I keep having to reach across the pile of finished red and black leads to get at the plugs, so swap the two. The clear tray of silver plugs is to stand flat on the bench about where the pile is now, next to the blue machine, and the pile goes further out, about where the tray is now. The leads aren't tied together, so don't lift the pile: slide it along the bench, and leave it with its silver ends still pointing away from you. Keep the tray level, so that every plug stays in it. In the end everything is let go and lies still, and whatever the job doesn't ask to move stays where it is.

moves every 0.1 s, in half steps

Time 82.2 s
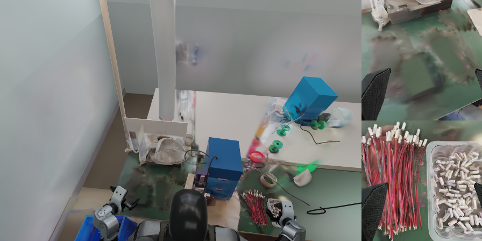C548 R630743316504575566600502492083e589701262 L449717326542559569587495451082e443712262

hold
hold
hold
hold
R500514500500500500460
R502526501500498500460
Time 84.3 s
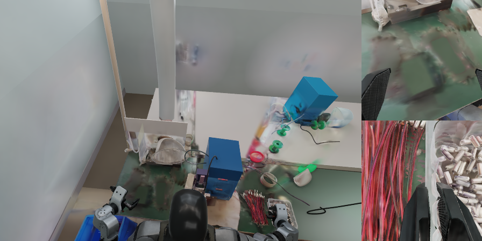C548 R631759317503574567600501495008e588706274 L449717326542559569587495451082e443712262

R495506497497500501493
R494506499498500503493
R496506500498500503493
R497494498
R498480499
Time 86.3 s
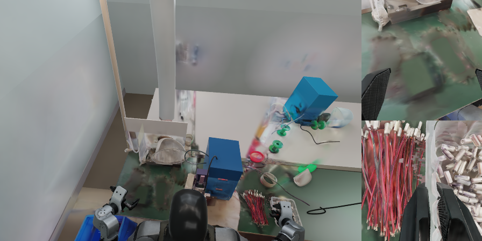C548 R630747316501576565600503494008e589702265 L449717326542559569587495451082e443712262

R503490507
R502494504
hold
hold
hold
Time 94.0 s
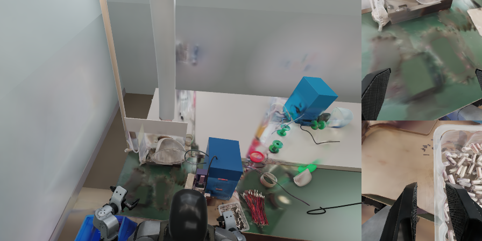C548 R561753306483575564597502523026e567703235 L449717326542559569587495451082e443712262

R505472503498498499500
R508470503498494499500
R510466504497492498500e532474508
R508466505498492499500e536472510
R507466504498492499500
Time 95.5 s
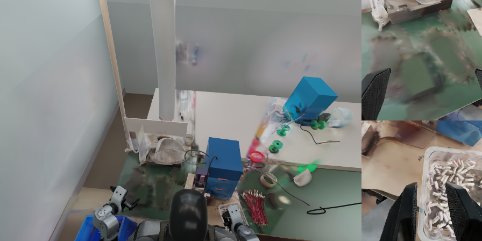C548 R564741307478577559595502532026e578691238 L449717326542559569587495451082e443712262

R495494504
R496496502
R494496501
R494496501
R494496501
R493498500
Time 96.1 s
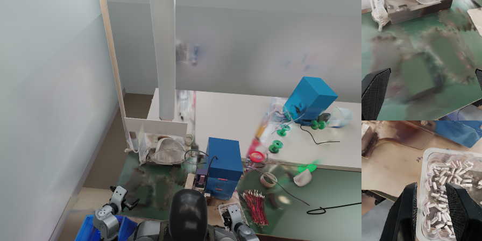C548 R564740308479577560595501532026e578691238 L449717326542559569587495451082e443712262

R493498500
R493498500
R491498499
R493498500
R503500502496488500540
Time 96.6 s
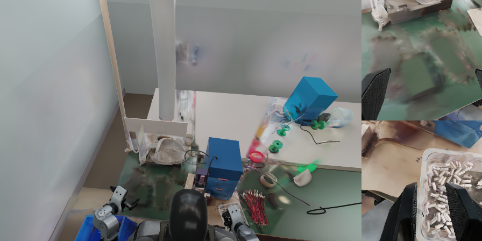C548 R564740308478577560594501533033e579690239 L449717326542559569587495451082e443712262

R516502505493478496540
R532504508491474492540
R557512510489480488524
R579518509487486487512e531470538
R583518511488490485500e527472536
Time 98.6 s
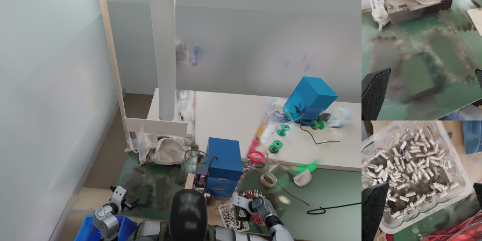C548 R580744315464593511530500595082e593677270 L449717326542559569587495451082e443712262

R572512509497494479500
R574512510496492476500
R572508521500490477500
R573510512497492475500
R570506513498494477500
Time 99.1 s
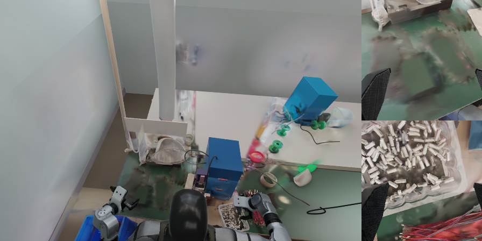C548 R584747317471596503509499600082e593684273 L449717326542559569587495451082e443712262

R568502516499496478500
R566500515500498481500
R563500516502500482500
R559498515502502482500
R557498514501504484500
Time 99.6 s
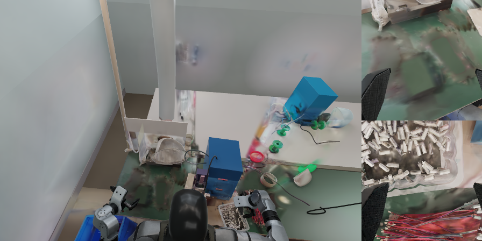C548 R588749318478597499495500600082e593688276 L449717326542559569587495451082e443712262

R557496514502504485500
R555498513501504487500
R555496513501506487500
R553496514501506487500
R554496512501506487500
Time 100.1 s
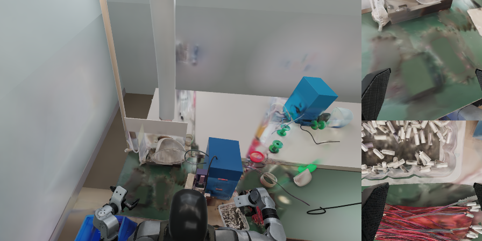C548 R590750320482598497485500599082e593690278 L449717326542559569587495451082e443712262

R551496513501506487500
R551496513501506487500
R552496511501506487500
R550496510503506488500
R549496509502508489500
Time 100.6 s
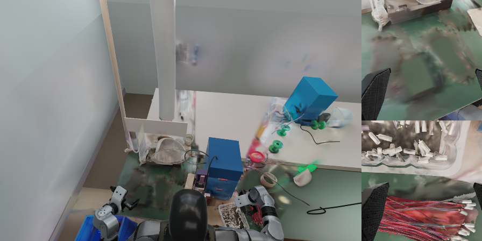C548 R592751321487599495476501597082e592692280 L449717326542559569587495451082e443712262

R544494509503512492500
R541492506503516492500e500488507
R539492505501518494500e501484506
R539490505503520495500
R537490509505520496500
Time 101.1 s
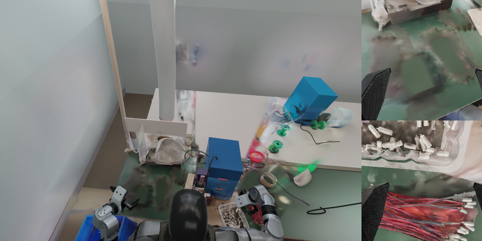C548 R594751322489599495474502596082e592691282 L449717326542559569587495451082e443712262

R536492503503518495500
R527494502502514497500
R517494503502510497500
R510496504
R503498502
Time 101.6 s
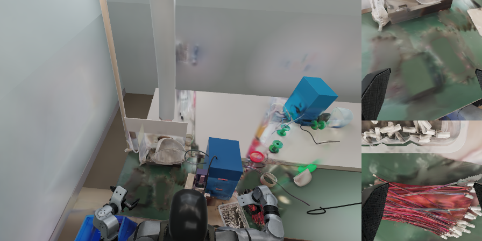C548 R598750322491600497481502598082e593690282 L449717326542559569587495451082e443712262

hold
hold
hold
R501512498500500496500
R501524498502500489500
R499534497501498484500
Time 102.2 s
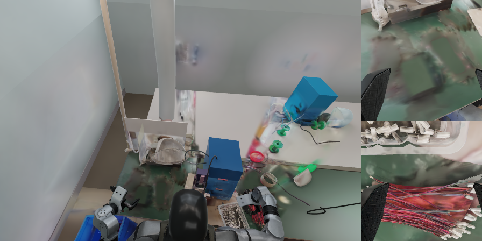C548 R598752322494600498481501598082e592690281 L449717326542559569587495451082e443712262

R497536498501498484500
R498536499501498487500
R501536498501498487500
R501536498503498488500
R504528500502498489500
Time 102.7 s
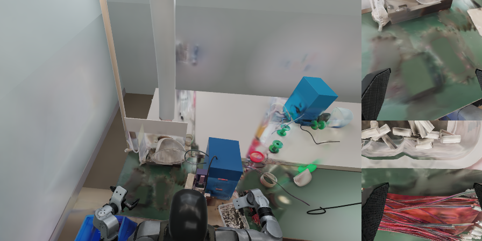C548 R598758322502600499481501598082e592693281 L449717326542559569587495451082e443712262

R509520501502498489500
R520512503499498490500
R530506505500498488500
R528506504501498491500
R524504503501506491500
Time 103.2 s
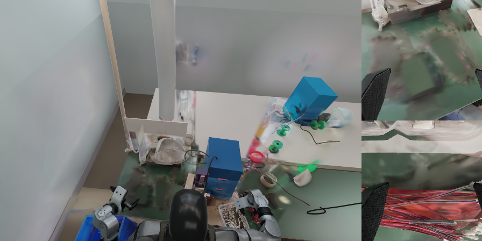C548 R602760323509600501481501598082e592694282 L449717326542559569587495451082e443712262

R523504505501516491500
R525504506499522490500
R525502506498522492500
R527502505498522492500
R527502502499524490500
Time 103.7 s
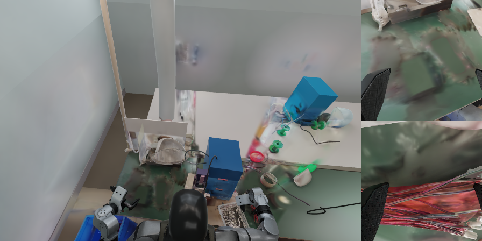C548 R606761325514599500496501600082e591696284 L449717326542559569587495451082e443712262

R528504501499524490500
R527502498497524489500
R527502498496524491500
R527502498496524491500
R525502497496522491500
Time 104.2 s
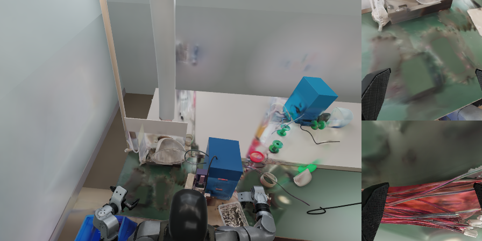C548 R611761326519598497514501599082e590698286 L449717326542559569587495451082e443712262

R524502496496520491500
R518502494497514493500
R516502493497506493500
R514502492497502493500
R514502492497500493500
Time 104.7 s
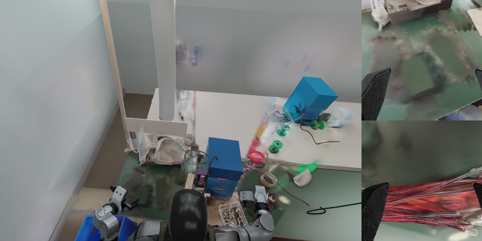C548 R615761326522597494522501598082e589699288 L449717326542559569587495451082e443712262

R514502492497498493500
R514502492497498493500
R515502491495498492500
R518502490495500492500
R518502490495500492500
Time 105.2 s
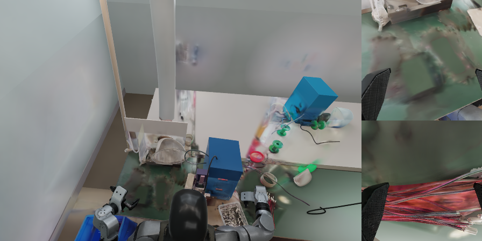C548 R617761325525597493523501597082e589699288 L449717326542559569587495451082e443712262

R515502491497498493500
R512502491497498493500
R514502492497498493500
R518502490495498492500
R519502488495500492500
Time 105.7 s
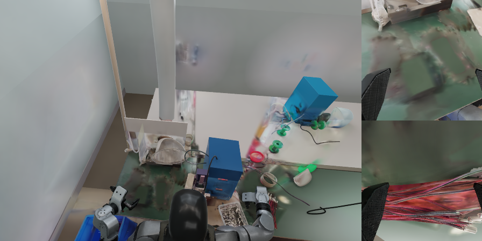C548 R619761324527596493522501597082e589699288 L449717326542559569587495451082e443712262

R512502491496498495500
R507502493
R503502495
R503502495
R503502495
R503502495
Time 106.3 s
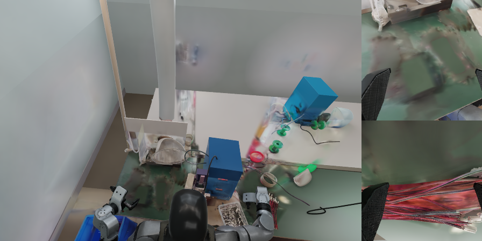C548 R620761324528596493522501598082e589698288 L449717326542559569587495451082e443712262

R503502495
R503502495
R500502496
hold
hold
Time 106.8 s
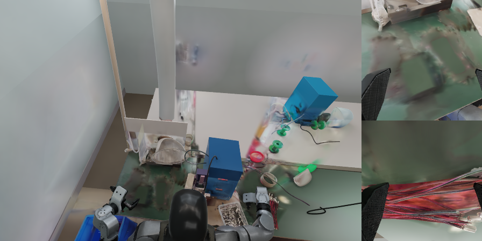C548 R620761324529595492521501598082e589698288 L449717326542559569587495451082e443712262

hold
R511502493498502496500
R522500490498502492500
R533500485496502488500
R523500489498500492500
R525500490497500493500
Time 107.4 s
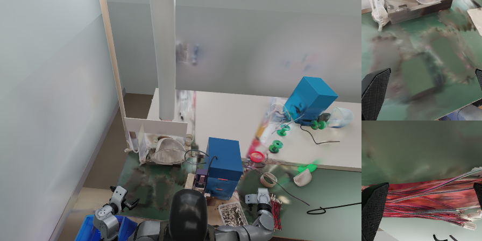C548 R624761322534594492521501598082e589699288 L449717326542559569587495451082e443712262

R527500491498500492500
R535502486496502488500
R532502487497494489500
R532502487497490489500
R530500486496486491500
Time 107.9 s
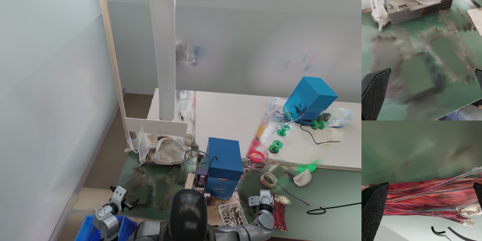C548 R631761321542591493517500598082e589699289 L449717326542559569587495451082e443712262

R532500482495486490500
R533500481495484490500
R529500480495486492500
R511490486497492498500
R497480489
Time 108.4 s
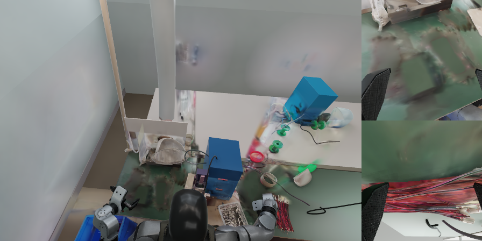C548 R636760317547588494508502600082e590698287 L449717326542559569587495451082e443712262

R489476498
R483470516507504507460
R483468516508506510460
R484464511507508511460
R484464511507508511477
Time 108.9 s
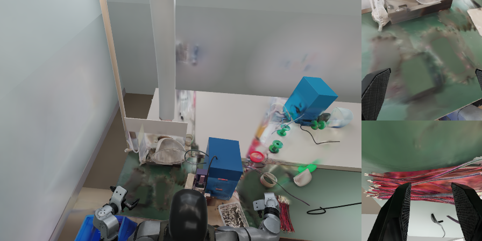C548 R634755316544590492511504599034e592693284 L449717326542559569587495451082e443712262

R481464512507508511489
R481462512507508511500
R481462512507508511500
R483466513507508511500
R487476513506504509500
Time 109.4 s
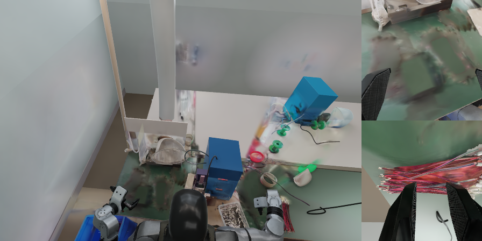C548 R631749315537592490516504599027e592689282 L449717326542559569587495451082e443712262

R493486512505502503500
R496490514
R497492512
R500492512
R497492512
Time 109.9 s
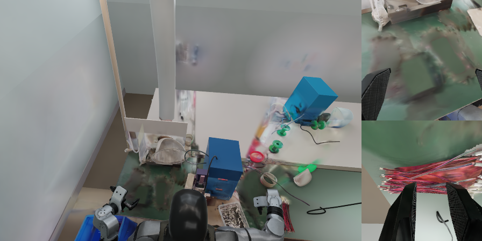C548 R630748316537593491517503599027e593689282 L449717326542559569587495451082e443712262

R499492509
R499496506
hold
hold
hold
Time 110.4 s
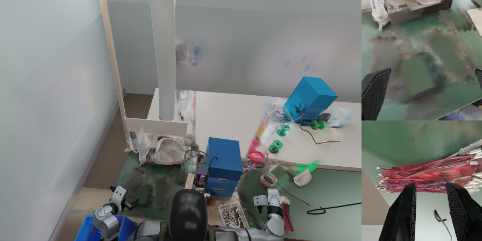C548 R630747317537593492517502599027e593689282 L449717326542559569587495451082e443712262

hold
R487500499508510510500
R474498496514518516500
R473496498516520517500
R470494503518520516500
R467494503519522519500
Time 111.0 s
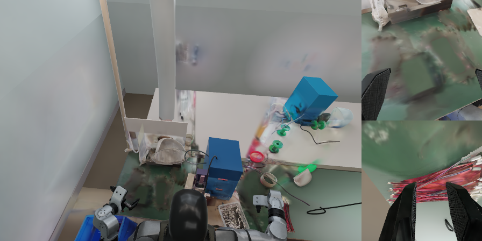C548 R626747315526596495529497596027e593686279 L449717326542559569587495451082e443712262

R473494502518520516500
R470494507520522517500
R469494504522524518500
R472494504518520516500
R470494507520520517500
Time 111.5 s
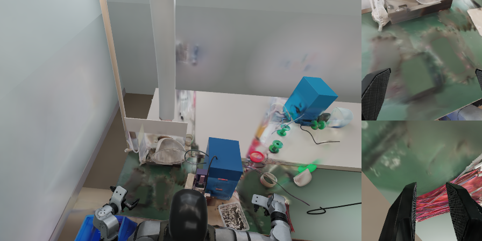C548 R620746314514599504545490589027e593681275 L449717326542559569587495451082e443712262

R467496508521524520500
R472496504518522516500
R470494507520522517500
R467494508522522518500
R470494510520520517500
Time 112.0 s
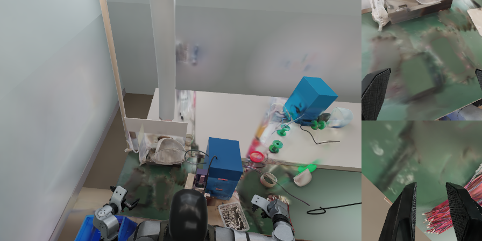C548 R615746312505599512560487579027e592675273 L449717326542559569587495451082e443712262

R466494517523520519500
R464496516527524521500
R469498509523524519500e508532441
R472508492520530522500e521568398
R474536446500530523500e521582391
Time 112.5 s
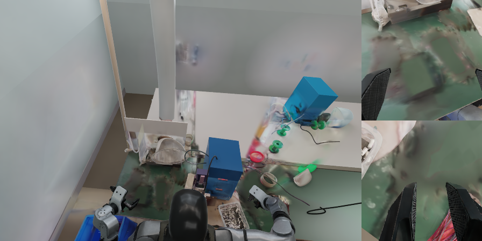C548 R606738326494591541570475567027e590667275 L449717326542559569587495451082e443712262

R485564403480528521500e516580402
R481564406484530523500e512584397
R480562407485532524500e509586395
R471574407481528526500e509584406
R460578416478520524500e508566434
